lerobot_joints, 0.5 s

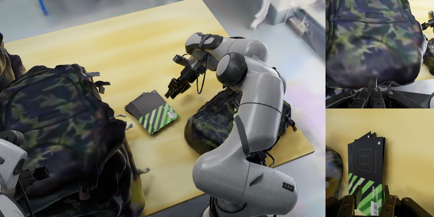R joints -64 72 27 -71 13 114 -46, 547 -585 66, 22 68 -70, -13 -69 -71, 42. L joints -16 -53 2 -155 -21 125 23, 356 96 551, 32 -41 -85, -52 -83 21, 0. Camera -77 119 1252, 41 -43 -81, -72 -69 0
{"right_j1.pos": -64.4, "right_j2.pos": 72.4, "right_j3.pos": 27.2, "right_j4.pos": -71.4, "right_j5.pos": 12.9, "right_j6.pos": 114.4, "right_j7.pos": -45.8, "right_grip.pos": 48, "left_j1.pos": -15.8, "left_j2.pos": -52.7, "left_j3.pos": 1.9, "left_j4.pos": -154.8, "left_j5.pos": -20.9, "left_j6.pos": 125.3, "left_j7.pos": 22.6, "left_grip.pos": 0}

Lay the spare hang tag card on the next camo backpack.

{"right_j1.pos": -62.6, "right_j2.pos": 77.1, "right_j3.pos": 26.6, "right_j4.pos": -65.6, "right_j5.pos": 12.2, "right_j6.pos": 112.3, "right_j7.pos": -45.6, "right_grip.pos": 48, "left_j1.pos": -15.8, "left_j2.pos": -52.7, "left_j3.pos": 1.9, "left_j4.pos": -154.8, "left_j5.pos": -21.0, "left_j6.pos": 125.3, "left_j7.pos": 22.6, "left_grip.pos": 0}
